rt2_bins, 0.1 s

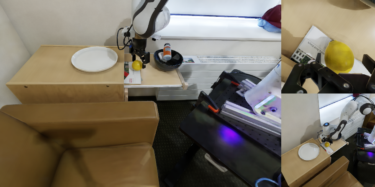R 584 139 197, -3 -1 -100, -100 7 2, 84. Camera 107 619 654, 47 -51 -72, -69 -72 6

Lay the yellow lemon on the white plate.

0 128 128 128 128 128 128 0
